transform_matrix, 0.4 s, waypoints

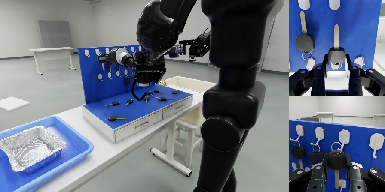R 474 -138 306, 94 32 -10, 32 -95 0, 29. L 498 202 305, 99 -1 -13, 1 100 0, 32. Camera -186 624 410, 64 -67 -36, -72 -69 0
right matrix: 0.097 0.323 0.941 0.474 0.037 -0.946 0.321 -0.138 0.995 0.004 -0.104 0.306; gripper: 0.029
left matrix: -0.133 0.012 0.991 0.498 0.006 1.000 -0.011 0.202 -0.991 0.005 -0.133 0.305; gripper: 0.032

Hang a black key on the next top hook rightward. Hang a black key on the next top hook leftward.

right matrix: 0.098 0.318 0.943 0.485 0.035 -0.948 0.316 -0.140 0.995 0.002 -0.104 0.296; gripper: 0.015
left matrix: -0.139 0.015 0.990 0.507 0.005 1.000 -0.014 0.199 -0.990 0.003 -0.139 0.293; gripper: 0.018
